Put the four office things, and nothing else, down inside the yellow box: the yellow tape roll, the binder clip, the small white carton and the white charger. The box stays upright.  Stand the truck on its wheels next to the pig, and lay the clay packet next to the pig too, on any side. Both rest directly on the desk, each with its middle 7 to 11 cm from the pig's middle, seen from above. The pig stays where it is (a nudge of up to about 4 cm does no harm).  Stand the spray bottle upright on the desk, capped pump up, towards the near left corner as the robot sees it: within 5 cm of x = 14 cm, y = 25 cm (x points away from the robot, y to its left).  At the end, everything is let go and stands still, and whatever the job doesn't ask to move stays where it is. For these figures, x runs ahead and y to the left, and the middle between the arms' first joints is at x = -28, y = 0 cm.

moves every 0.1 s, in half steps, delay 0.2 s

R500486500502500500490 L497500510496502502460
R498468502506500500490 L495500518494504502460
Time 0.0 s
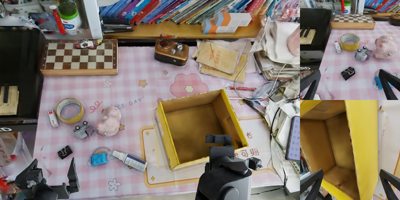C565 R554668285496582557506558418099e544662200 L442667277495537593600498506099e438665157

R492430505516494499494 L490494547488512503460
R485398507524490496500 L483498565480518504472
R469388512539472487500 L467494588475520510488
R443402512545456484500 L473500592469522510500
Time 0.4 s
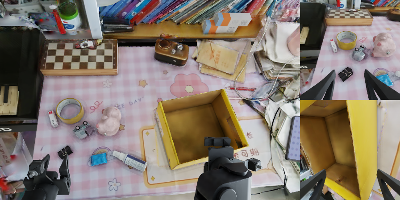C565 R552664284494581558507558419089e544662200 L442668282501544590600498499044e435665164

R434436497542450481500 L472502598467522511500
R437466487536448481500 L472506596467524509500
R445480486532450480500e571514459 L471510590467522509500
R451480490532450478500e590508473 L465516584467520509500
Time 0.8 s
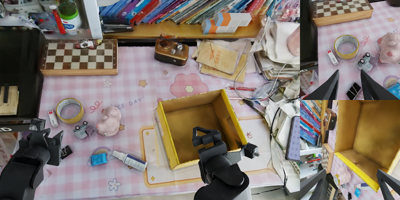C565 R540650287481565574538574444089e548663198 L439666300513563577598502481036e423658188

R461484491532448470500 L472520574469518508500
R449490488530448478500 L469524568471514508500
R451494488528448478500 L474528556474512504500
R455504490526448476500 L472530548476508504500
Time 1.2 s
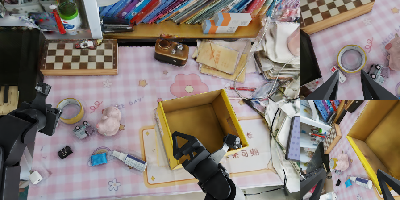C565 R528648287462552577564574481089e562665191 L437667316521577560593503465036e417644210

R460514495524450474500 L478536530484504503500
R456524495520448474500 L485542517488500503500
R458520499520448472500 L491546509490502503500
R460516503522450472500 L493546508490502503500
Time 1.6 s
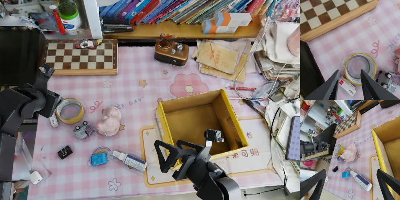C565 R518646285442543569575562524089e574663192 L434669326523583551591500458036e415632224

R459508507524450474500 L491532507492500503500
R460514503522448474500 L499514510
R461516505524450474500 L506508504
R461516507524452474500 L508506501
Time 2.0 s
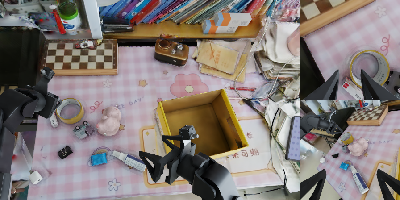C565 R507647283426543552567540562089e586656201 L431677327522586547591500458036e415628228

R459518505522450472500 L508504501
R459516509524450472500 L510502501
R457518511524452472500 L510502501
R455526510522454470500 L510500503
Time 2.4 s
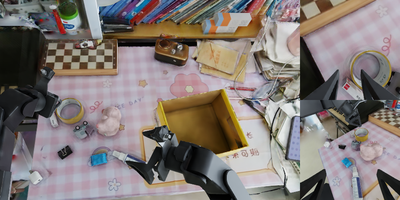C565 R497648282417547530541515590089e590647215 L431678327522586546591499458036e415627228

R443536508520452470500 L508500503
R431540507520452472500 L508502503
R414560501512456473500 L508502503
R412584497504462470500 L508500501
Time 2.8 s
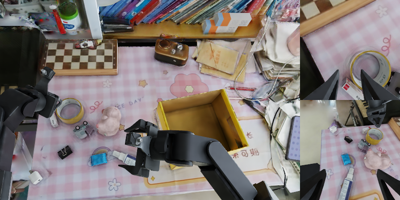C565 R488654282421560511506491599089e585637232 L431678327522586546591499458036e415627228

R432598495494476473500 L508498503
R452596496488490479500 L510498503
R476584500487496483500 L508498503
R486570503487498487500 L510498503
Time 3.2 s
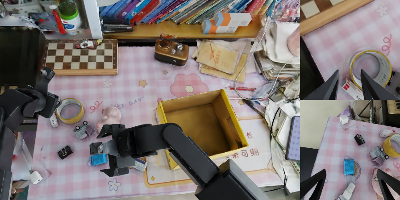C565 R472669281431572495481489597089e568631243 L431678327522586546591499458036e415627228

R490540505493500491500 L508498503
R492524503497500492500 L508498503
R494510502 L508498503
R492500501 L510498503
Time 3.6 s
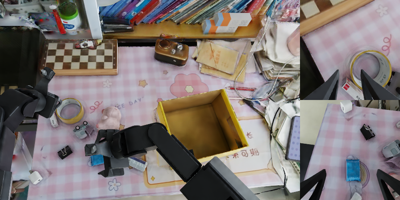C565 R470681280436576488479498598089e560630245 L431678327522586546591499458036e416627228

R492494503 L508498503
R492494503 L508498503
R492496501 L506498502
R492496501 L506498502
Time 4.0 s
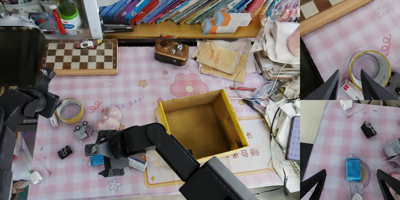C565 R470682280437576488479499598089e560629245 L431678327522586546591499458036e416627228

R492496499 L506498502
R492496501 L506498502
R492496501 L506498502
R492496501 L502498502
R492496499
R492496499
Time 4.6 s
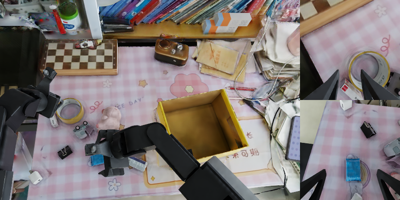C565 R470682281437576488479499598089e560629245 L432678327522586546591500458036e416627229

R492496499
R492496499
R492496499
R492496499
R492496499
R492494501
R494494502
R494496502
R494496502
R494496502
R494496502
R494496502
R494496502
R494502502500498500471 L502510502
R494510502500500500471 L502520504
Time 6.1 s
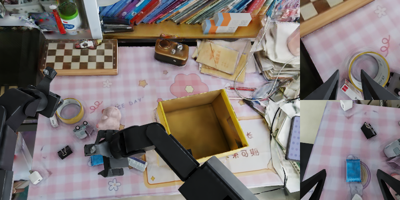C565 R470682280437576488479498598089e559629246 L432678328522586546591500458036e416627229

R496526502498500498483 L506540504
R494538502 L510554503
R494536502496500498500 L510552499494500500500
R496528502 L506544496494500500500
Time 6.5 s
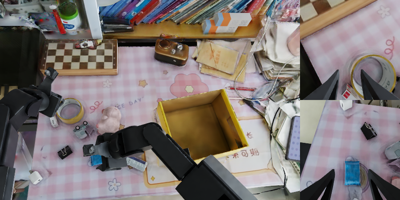C565 R468685281436576487478498597058e557628246 L432682330521585548591501458036e417625231

R500520504 L502528496
R502512504498500498500 L500518494
R500506502 L500510496
L502506496
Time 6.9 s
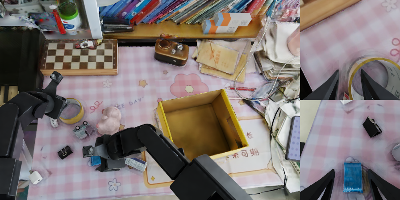C565 R467690281437576485478500597058e553627247 L433688330521586546591500458036e420621235

L504502500
L506500500
L504502498
L504500500
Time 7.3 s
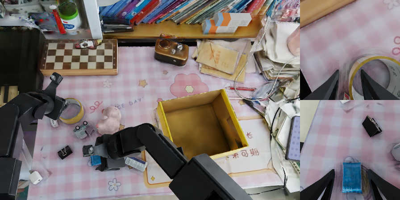C565 R467690281437576485478500597058e553627247 L433689330521586546591500458036e420620236

L504502498
L504502498
L504502500
L504502498
L504502498
L504502498
L504502498
L504502498
L504504498
L504504498
L504502498
L504500498
L504500500
L504504498
L504504498
L504500500
L504500500
L504502498
L504500498
R500500500500500500460 L504500500500500498464
R500500500500500500460 L504504498500500498464
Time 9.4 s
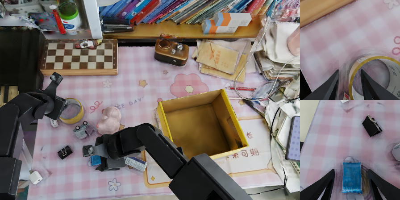C565 R467690281437576485477500597058e553627247 L433689330521586546591500458036e420620236

R500500500500500500460 L504502498500500498479
R500500500500500500475 L504502498500500500491
R500498500500500500475 L504502498500500498491
R500500500500500500475 L504502498500500498491
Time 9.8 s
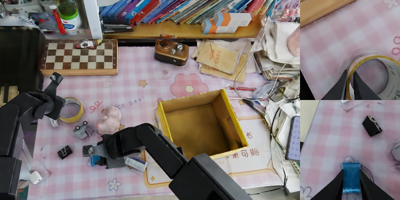C565 R467690281437576485477500597025e553627247 L433689330521586546591500458010e420620236

R500486500502500502490 L502496498
R500472500504500504490 L504488498502500498491
R507440509509510511490 L502460502510500499491
R511406515515518519490 L498440502514498499491
R536418525514538521490 L498400500524500500491
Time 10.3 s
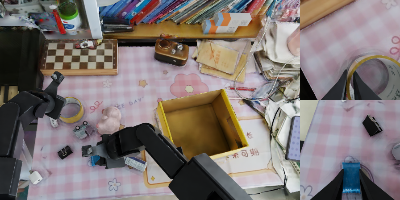C565 R467688282438578487479499598025e554628246 L434687330521587545590501456010e420622234

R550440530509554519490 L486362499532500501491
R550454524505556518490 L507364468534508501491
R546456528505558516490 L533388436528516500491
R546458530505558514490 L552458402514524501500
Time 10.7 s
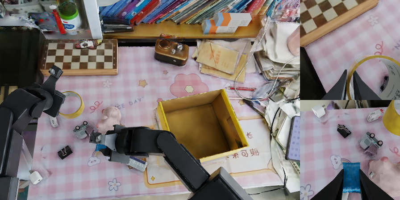C565 R473677290433572515513492599025e566637238 L437670328521582554589507455007e417632225

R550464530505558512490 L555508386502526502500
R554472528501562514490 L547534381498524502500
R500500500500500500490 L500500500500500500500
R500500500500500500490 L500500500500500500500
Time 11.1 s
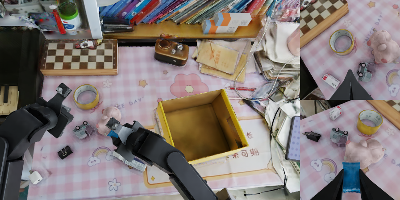C565 R484674300443569545557493582025e570647227 L449664310530578554580510441000e415642212

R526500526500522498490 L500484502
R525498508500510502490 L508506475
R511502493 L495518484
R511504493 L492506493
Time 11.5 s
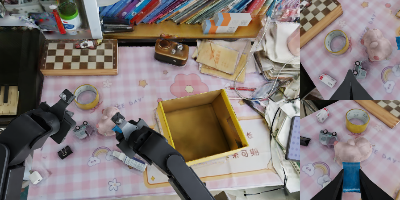C565 R485673302446568550562492578025e569648226 L451663308530578555579512440000e415644210

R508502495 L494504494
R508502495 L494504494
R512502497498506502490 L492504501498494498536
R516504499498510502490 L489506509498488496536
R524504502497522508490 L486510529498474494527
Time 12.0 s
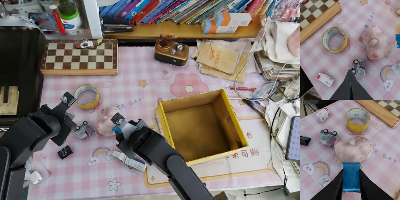C565 R486673302447568550562492578025e569648225 L451664308530578555579512440004e415645209

R530502504495532512490 L486516545499462492508
R530500502493538513490 L491516560499456488500
R526488504497542516490 L486512571499450488500
R524492506495544518490 L484516573497448488500
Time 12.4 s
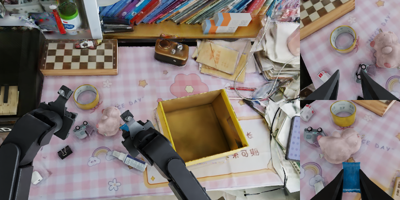C565 R492677305456570556576497564025e568651222 L448667314520578559590509458035e420645211

R526508506491542515490 L487526569497448488500
R512532503492520503490 L487540557497458488500
R500554502491502491490 L490550547495466490500
R508568503487498485490 L486560529492476495500
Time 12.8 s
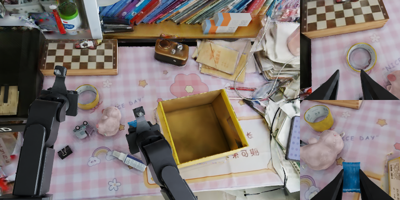C565 R497678307467569564591506540025e562655217 L445668330502576565600503494036e431643221

R502558502489496487490 L495560514492490495500
R498528506495498492490 L494552500494496498500
R498518502 L492538495494496498500
R500510498 L496518498
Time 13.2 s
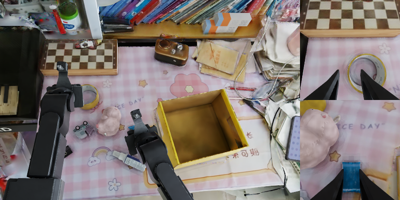C565 R498689307473576559592502540025e560654218 L443677336496576564600500506036e437638228

R502506498e509496507 L498504502
Re509496507
R506502500
R514504503
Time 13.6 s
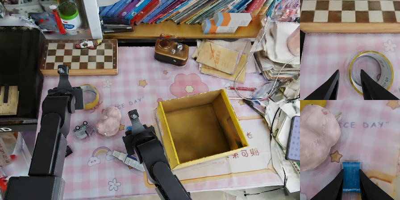C565 R496690307473577558591501541025e559654219 L443680336495578563600500507036e437638228

R514504503 L498504498
R514504503
R514504503
R514504503
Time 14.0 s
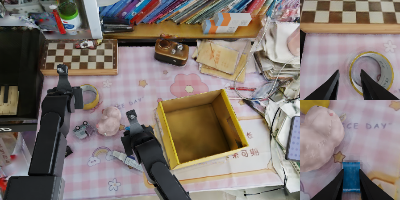C565 R495690307472576558591501541025e559653220 L443680336495578563600500508036e437638228

R514504503
R512502503
R506500500
hold
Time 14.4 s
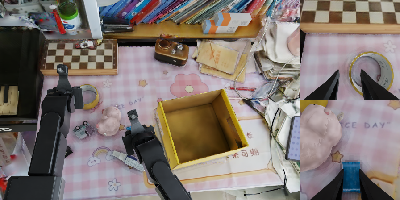C565 R496690307473577558591501541025e559653220 L443680336495578563600500508036e437638228

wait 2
R502500500500500500535 L500498502
R502500500500500500535 L502496502
R502486498500500500529 L502492506502502500500
R502474496500500500510 L503486510
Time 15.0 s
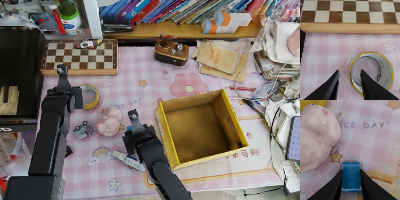C565 R496690307473577558591501541040e560653220 L443680336495578563600499508036e437638229

R502432496 L501484512
R496392496506498504500 L501482512
R490352495511496507500 L503484510504500500500
R490334495514496505500 L504490506
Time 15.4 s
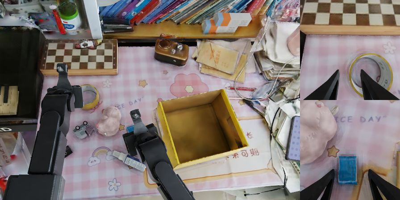C565 R499688305476581554592501540059e561653220 L443679337495577563600499508036e437637229

R518334495521498510500 L504494504
R547344492525500512500 L500494502
R579386486525504512500e579496484 L500494502
R585412485529502512500e589498471 L500494502
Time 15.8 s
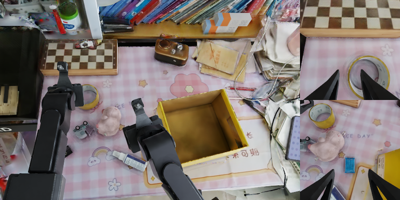C565 R501663303474578557591501541059e565651222 L443678338496577564600499508036e437637230

R578438480523502508500 L500494502
R564456473517502509500 L500494502
R536464475513500509500 L500496502
R530470478509500507500
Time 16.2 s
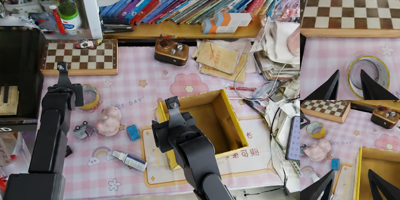C565 R518649303472567568593500538059e580650219 L443678338496577564600499508036e437637230

R501478490508496505500
R484486497508494499500
R472490502506494498500
R466496503506494496500
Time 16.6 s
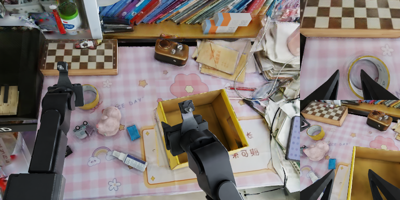C565 R523646301470564571593501538059e584650215 L443678338496577564600499508036e437637230

R474496504504496498500 Le492494503
R480500500 Le492494503
R482500497 L494498502
R482500497 L492496501
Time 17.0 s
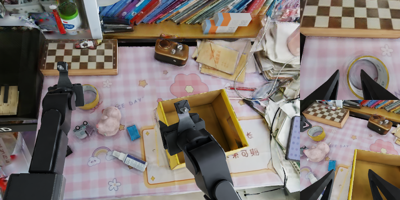C565 R521646302470562573592497540059e584650216 L444678338496577564600498508036e437636230

R482498497 L492496501
R482500497 L492496503
R482498497 L492498501
R482500497 L494496502
R482500497 L492496501
R482500497 L492498501
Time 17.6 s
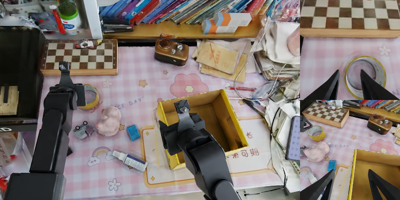C565 R521646302470562573592497540059e584650216 L445678338496577564600498508036e437636230

R482500497 L492498501
R482500497 L492496501
R486500497 L492496501
R492500499 L494496502
L494498502
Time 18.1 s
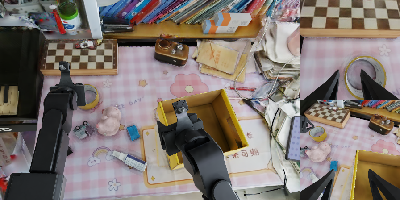C565 R520646302469562572592498540059e583650216 L445678338496577564600498508036e437636230

L492498501
L494496502
L496496502
L496498502
L496498502
L496498502
L494496502
L494498500
L496498500
L496500500
L494512502
L492520503500498502500
L490540505498496504500
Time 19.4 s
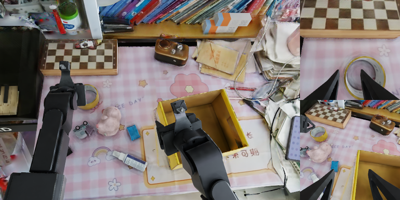C565 R519646302469562572591498540059e583650216 L445678339496576565600499507036e437636230

L490556505496496504500
L490556499492496501500
L496548496494496502500
L504532496
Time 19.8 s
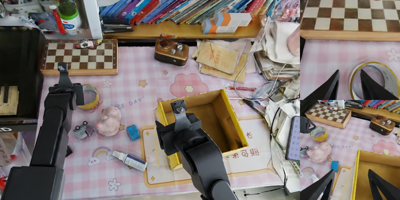C565 R519646302469562572591498540059e583650216 L441683341493575566599500510036e437633233

L509530491494500500500
L506516494
L508506499
L508502501
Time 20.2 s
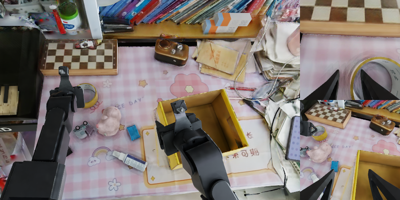C565 R519646302469562572591498540059e583650216 L440688341491576565599501512036e438630235

L508504499
L508504499
L508504499
L510504499
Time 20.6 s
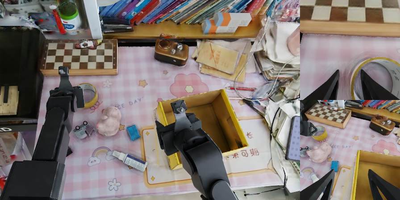C565 R519646302469562572591498540059e583650216 L440688341491576565599502512036e438630235

L508504499
L508504499
L508504499
L508504499
L508502499
L504502500
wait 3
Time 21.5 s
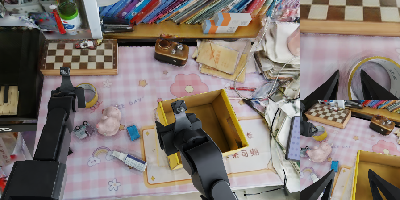C565 R519646302469562572591498540059e583650216 L441688341491576565599501512036e438630236

hold
L500500500500500500464
L500500500500500500464
L500500498500500500479
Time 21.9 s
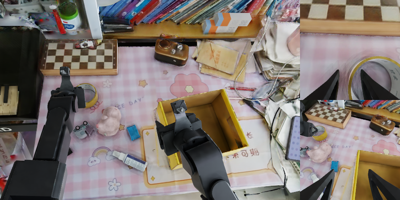C565 R519646302469562572591498540059e583650216 L441688341491576565599501512021e438629236

L500502498498500500486
L500502498500500500487
L500500500500500500487
L502490500
L502480500
L500446500
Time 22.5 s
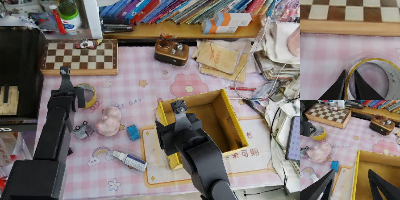C565 R519646302469562572591498540059e583650216 L441688341491576564599501512014e438630236

L498412504
L496378500510504503490
L501358492510508503490
L505378460514522503490
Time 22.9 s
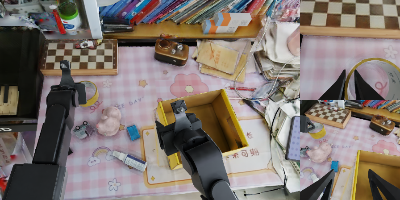C565 R519646302469562572591498540059e583650216 L445678340494579561599500510014e438633233

L514410427512534503490
L526476394508540503490
L537510389508546503490
L539526383504546502490
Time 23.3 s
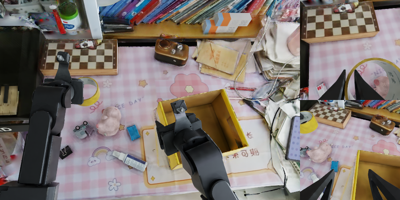C565 R519646302469562572591498540059e583650216 L450659330506577563600499491014e433640224

L535526386504544502490
L539524387506546500490
L539530385504548502490
L537540385502546504490
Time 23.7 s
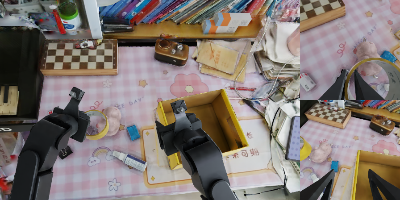C565 R519646302469562572591498540059e583650216 L461665307529576558590498457014e426651207

L535542390502542504490
L529552410502534502490
L520562429502526502490
L503566460498512504490
